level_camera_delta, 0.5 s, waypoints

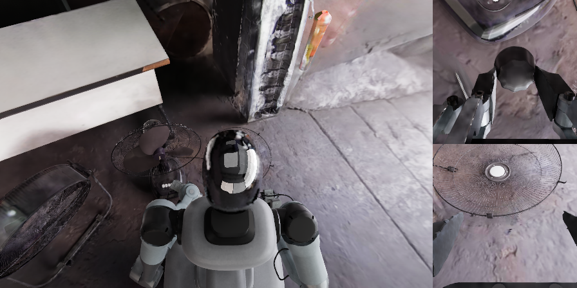R 243 1325 477, -14 60 78, 99 3 15, 92. L -169 1414 517, -16 90 41, 48 -29 83, 35. Camera 1591, 0 87 50, 100 0 0

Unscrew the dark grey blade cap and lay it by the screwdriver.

L514601506458496483465
